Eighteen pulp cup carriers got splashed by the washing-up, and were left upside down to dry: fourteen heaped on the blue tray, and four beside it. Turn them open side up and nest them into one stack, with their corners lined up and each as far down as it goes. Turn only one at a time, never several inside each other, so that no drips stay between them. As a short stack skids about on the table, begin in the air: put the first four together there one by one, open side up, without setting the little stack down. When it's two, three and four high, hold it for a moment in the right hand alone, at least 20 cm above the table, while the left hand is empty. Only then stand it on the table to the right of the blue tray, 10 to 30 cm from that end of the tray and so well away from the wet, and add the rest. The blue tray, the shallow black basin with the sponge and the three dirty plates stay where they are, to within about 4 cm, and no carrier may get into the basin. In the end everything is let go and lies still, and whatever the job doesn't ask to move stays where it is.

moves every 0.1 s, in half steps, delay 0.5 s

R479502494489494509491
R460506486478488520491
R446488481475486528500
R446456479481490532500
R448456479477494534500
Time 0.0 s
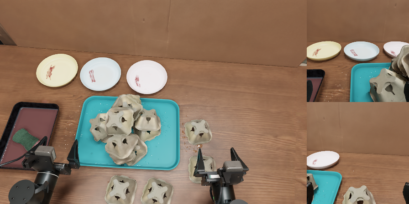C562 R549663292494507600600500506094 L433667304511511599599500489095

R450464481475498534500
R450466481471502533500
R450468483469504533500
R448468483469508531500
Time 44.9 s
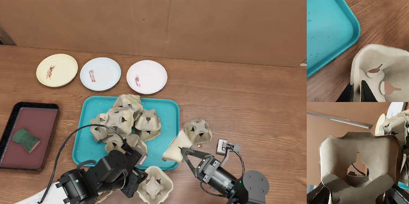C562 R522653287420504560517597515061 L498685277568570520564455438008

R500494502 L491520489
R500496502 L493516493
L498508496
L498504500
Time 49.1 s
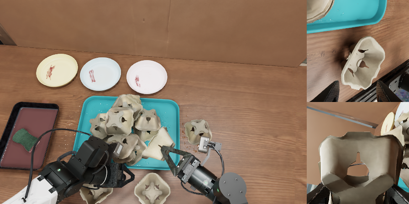C562 R508648287420502561519596521061 L485682276569573501573431498039

R484518505492504503490 L498438516462476485500
R486520505490504503490 L498440516462476485500
R486518505492504503490 L495440514462476485500
R486518503492504503490 L495438514463476487500
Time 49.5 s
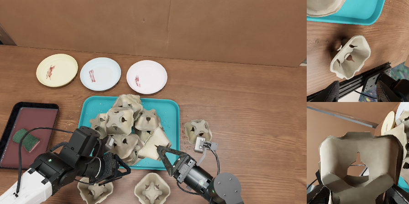C562 R505648287421502561519596520061 L482675278572569497568431525039

R484518503492504503490 L496438516463476487500
R486518503492504503490 L496440518463476487500
R486518503492504503490 L494442517462476485500
R486516503492504503490 L494442517462476485500
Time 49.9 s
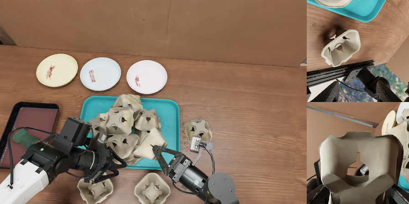C562 R502649288421502561518596520061 L480668281576565493560437549039

R484516503492504503490 L494440517463476487500
R486516505492504503490 L496442516465478487500
R492514505494504503490 L499454512477484490500
R492510503494504503490 L501458510479486490500
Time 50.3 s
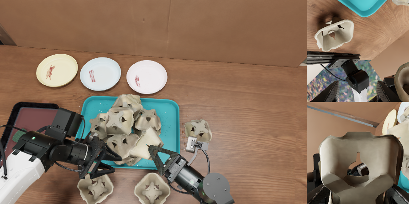C562 R500649288421502561518596520061 L478661284579561490549448570039

R492512501494502503490 L499460508479488492500
R492510501494502503490 L499462512481488492500
R492510501494502503490 L499464512485488491500
R494508501494502503490 L501470508489492493500
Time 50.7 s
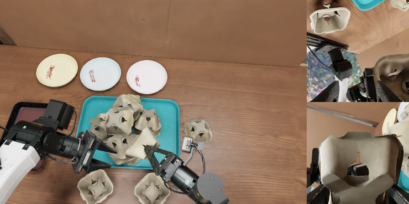C562 R497650288421503562519596519061 L476655287583555489537462585039

R492506501494502503490 L507472505487492493500
R490506501494502505490 L513472507483490494500
R486504501496502504490 L515470509481488494500
R490504503 L513474507486490495500
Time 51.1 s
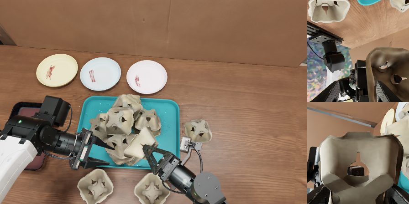C562 R496651288422504562519596518061 L475652288585552488530471591039

R496506502494502503490 L511478505491494495500
R498504500494502503490 L508480503
R498504500 L508480503
R498504500 L508482503
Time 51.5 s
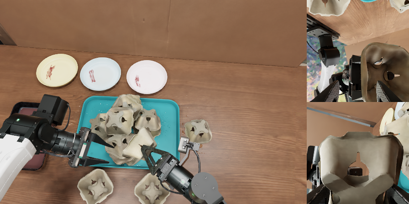C562 R495651288422504562519596518061 L475650288586550488525479595039

R498502498 L508482503504502496500
R498502498 L506486501
L504490500
L504496500
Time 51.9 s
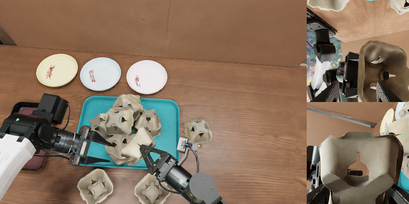C562 R495652289422504563520596518061 L475650289586549489522484596039

hold
hold
hold
hold
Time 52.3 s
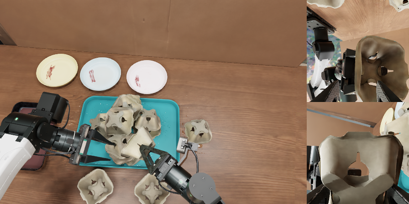C562 R494652288423504563518597516061 L476648290587548489521482596039

L524516500
L546532498500498500500
L547542484488494503500
L534544475478490506500
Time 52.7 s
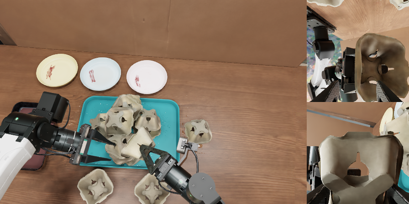C562 R494652288423505563518597515061 L476647289587547489522482596039

L520536480481490508500
L515534485485490509500
L503528488489492509500
L495522490491492509500
L491518493495494507500
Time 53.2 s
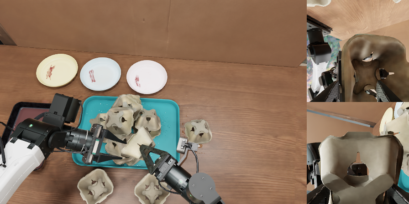C562 R494652288423505563518597515061 L485650290589545490524474594039

L491516493497496506500
L491516491496496504461
L491516491498496504461
L493512495498498504487
